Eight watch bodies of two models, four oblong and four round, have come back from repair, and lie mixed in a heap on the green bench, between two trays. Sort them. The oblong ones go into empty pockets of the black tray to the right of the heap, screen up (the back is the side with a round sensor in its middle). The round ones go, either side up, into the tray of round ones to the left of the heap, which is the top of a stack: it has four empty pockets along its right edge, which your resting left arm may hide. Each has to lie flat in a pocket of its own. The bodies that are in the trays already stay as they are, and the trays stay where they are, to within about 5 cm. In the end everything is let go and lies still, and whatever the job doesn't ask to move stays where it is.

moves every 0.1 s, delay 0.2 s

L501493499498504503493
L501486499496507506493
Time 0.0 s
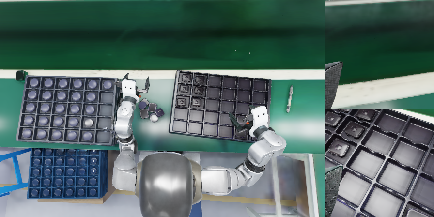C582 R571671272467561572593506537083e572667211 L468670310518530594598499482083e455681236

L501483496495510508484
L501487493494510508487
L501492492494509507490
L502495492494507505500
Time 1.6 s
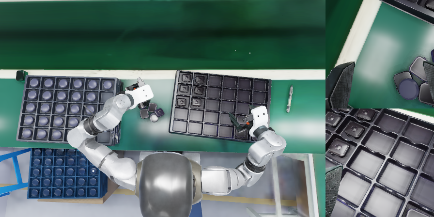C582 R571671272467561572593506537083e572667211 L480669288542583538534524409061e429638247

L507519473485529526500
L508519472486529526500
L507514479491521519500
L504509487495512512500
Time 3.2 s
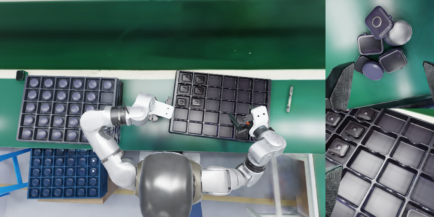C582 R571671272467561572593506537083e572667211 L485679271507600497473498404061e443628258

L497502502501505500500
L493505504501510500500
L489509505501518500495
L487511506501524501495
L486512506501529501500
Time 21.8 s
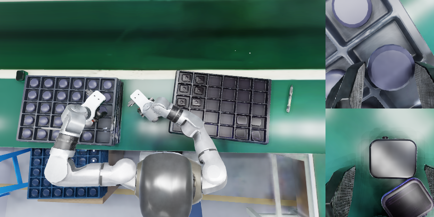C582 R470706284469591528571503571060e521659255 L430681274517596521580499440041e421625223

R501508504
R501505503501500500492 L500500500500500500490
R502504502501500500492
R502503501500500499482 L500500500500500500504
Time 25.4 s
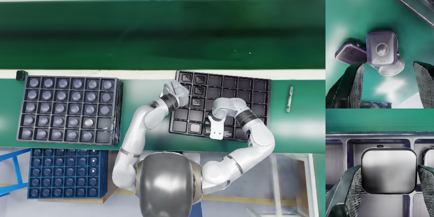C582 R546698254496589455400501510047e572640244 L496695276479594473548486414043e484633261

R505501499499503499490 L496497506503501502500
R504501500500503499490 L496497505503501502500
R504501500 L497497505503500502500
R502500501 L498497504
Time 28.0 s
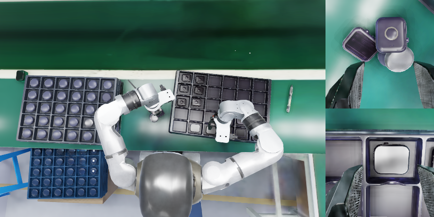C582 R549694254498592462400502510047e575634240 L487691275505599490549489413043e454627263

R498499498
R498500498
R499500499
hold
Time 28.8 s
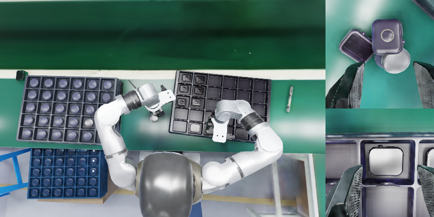C582 R548693253499592460401504511047e574634241 L488691275506599489548488413043e454629263

L502529498499498501508
L503532498
L501528500
L499518501
L499512501
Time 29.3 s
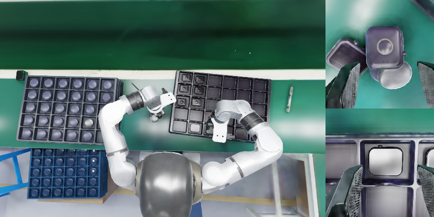C582 R548693253499592460401504510047e574634241 L489701273506599487550486414050e455633264

Re498493502 L499505501
Re498492502 L499503501e498508500
R501501498 L499502501500500501494e498507500
R502503497 L499500501501500500494
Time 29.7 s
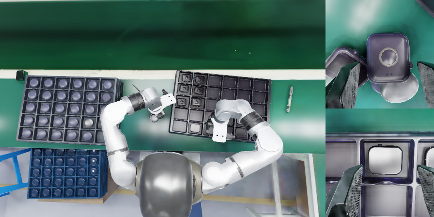C582 R547692253499592461401504510047e574633241 L490704273506599488550487414050e456636264

L500498502501500500484
L500499500501500500487
R494496505501503504509 L500496500500500500493
R488493508500506508509 L500493499500500500493
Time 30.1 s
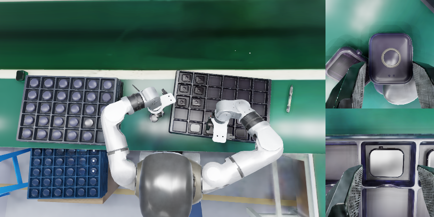C582 R548693253500592460401504510047e574632242 L489704274506599489550488415039e455637264

R475486513498516519512 L500480499499499497493
R466481518497523529508 L501470499498498494490
R463479521497528535505 L504465500496495481490
R465478521497529536500 L508467501493492469504
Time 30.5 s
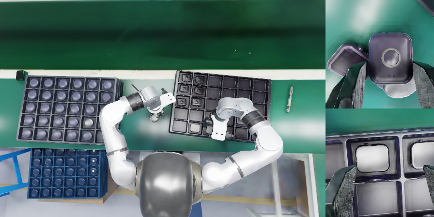C582 R542690256478589460404487526061e574633241 L489699275508599490551487415039e451635263

R466478521498530537500 L510470506494491463500
R469477522498530537500 L513472508495492461490
R471477522499530537500 L514473509495491460490
R472476523499530536500 L512472510496490460504
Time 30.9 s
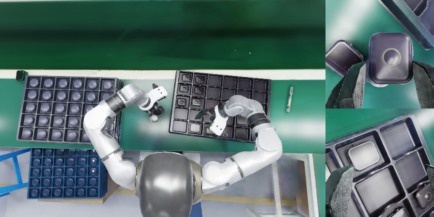C582 R531684262431567473432454558062e575637239 L490688275547586483551457425039e440635257

R472476523499530536500 L512471511496490460500e480523482
R473475523499530536500 L511470513496489460490e485526484
R472475522499529536500 L510468514496488460490
R472476521499528535500 L508465516497487460504
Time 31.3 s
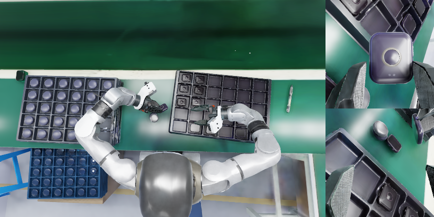C582 R524679269407536500476439575062e576642236 L493682277580558484537433436039e432640251

R469474523499528535500 L509462516496487459500
R468473524499528534500e492535492 L508461516496487459490
R474477519500520525500e492529495 L507466514497491468490
R482481516501514516500 L504472512498493478504e504521495
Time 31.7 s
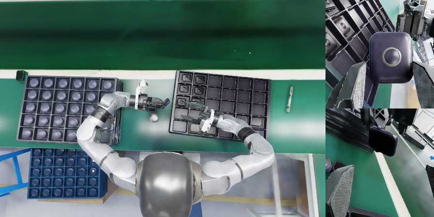C582 R514673276406495534531443576062e576650233 L495673281599515495511417446039e430649247

R491487509502507507500 L501482507500496488500e503515496
R495493502501502503500 L499491503500498495490
R498496499 L498494503
R499497498 L499497501500500500504
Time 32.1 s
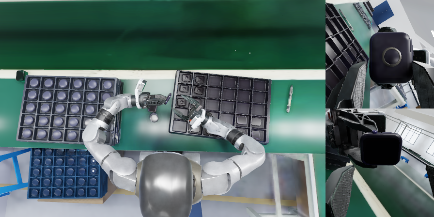C582 R509669281416479550553451569062e573658232 L497666284599490503493415449039e431655245

R499497498 L499497500
R499497498 L500498500501500499490
R499497499
R499497499 L500499500500500500504
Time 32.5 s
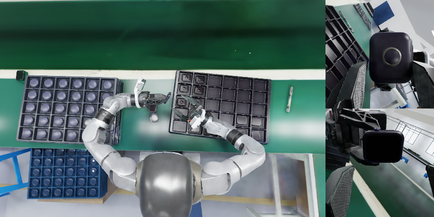C582 R509669281416478550553451569062e573658232 L496665285599490503493414449039e431655246

hold
L500500499500500500490
hold
L499500500500499500504
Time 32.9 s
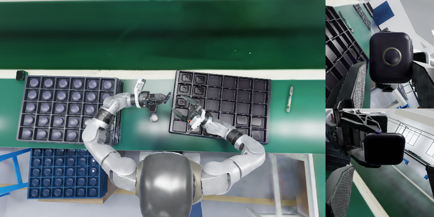C582 R508668280416478549553451569062e573658232 L496665284599490503493415448039e431655245

hold
L500499501500500499490
L500499501
L500500501500500500504
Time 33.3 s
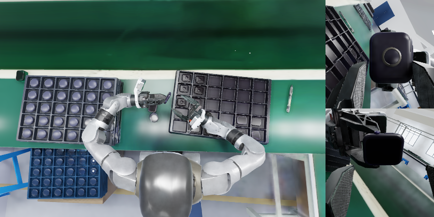C582 R508668280416478549553451569062e573658232 L496665284599490503493415448039e431655245

hold
L501500499500500500490
hold
L500500499500500500504
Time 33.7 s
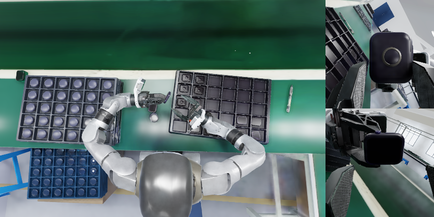C582 R508668280416478549553451569062e573658232 L496665285599490504493415448039e431655245

hold
L500500500500500500490
R489499506499497499495
R478498512498494498495 L500500500500500500504
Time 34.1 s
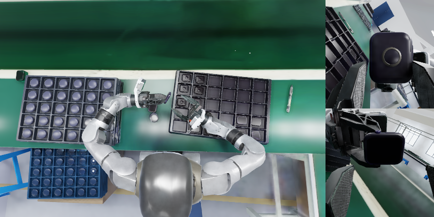C582 R508668280416478549553451569062e573658233 L496665284599490503493415448039e431655245

R476499515497496499500
R481502513496500499500 L500500500500500500490
R489502509497501499500 Le502509497
R492501506 L500500500500500500504e503510497
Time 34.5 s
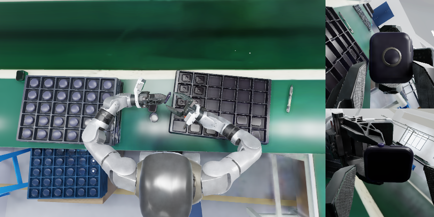C582 R501666284412479544548450572058e570658237 L496665284599490503493415448039e431656245

R495500503
R497501502 L499500502501500501490
R498500501499500501494
R498500501499500501494 L500501500500500500504
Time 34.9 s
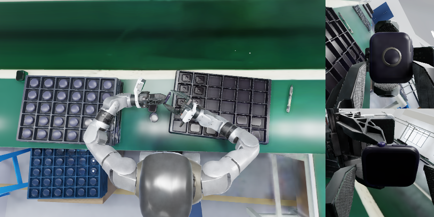C582 R499666285412481544548450572058e569659239 L496665285599490503493415448039e432657245

R499500502499501501483
R499500502499501501486 L500500499499500500490e503509497
R499501501499500500492 L500500499500500500514e503510497
R499501500499500500493 L500500499500500500513
